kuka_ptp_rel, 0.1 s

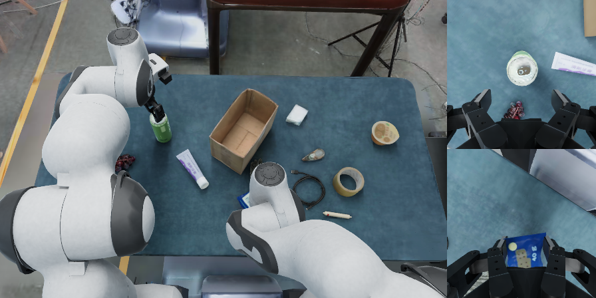R joints -11 -14 50 -165 21 147 120, 264 -77 83, -10 -6 -99, -55 83 0, 46. L joints 5 9 -1 -119 1 128 1, 569 287 208, -1 0 -100, -68 -73 0, 80. Camera 31 53 1126, 41 0 -91, 3 -100 2

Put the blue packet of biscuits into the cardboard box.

R: PTP_REL {A1 -0.54, A2 -0.48, A3 -0.43, A4 2.27, A5 -2.61, A6 -3.82, A7 -2.34}
R: GRIP(46.0)
L: GRIP(80.0)
